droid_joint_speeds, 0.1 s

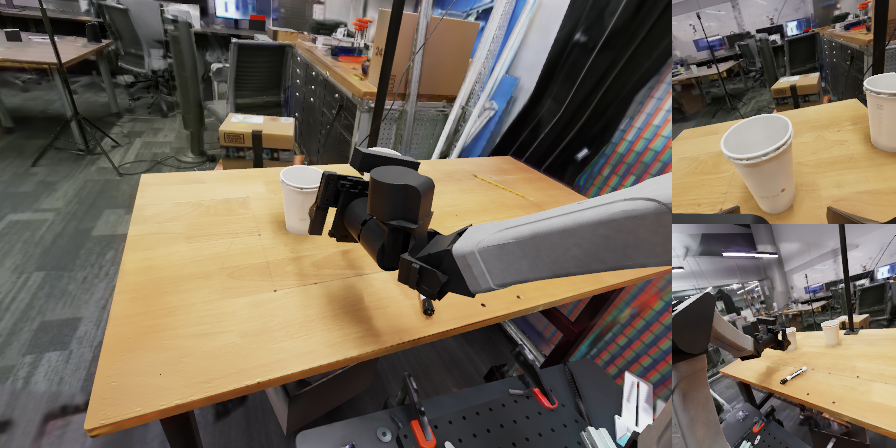R joints 33 102 58 36 31 15, 472 213 86, 99 3 -12, 1 -98 -19, 74. Camera 27 395 393, 76 -33 -56, -32 -94 11

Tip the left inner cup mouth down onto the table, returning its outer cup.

[0.03, 0.48, -0.20, 0.93, -0.16, -0.49, 0.00]
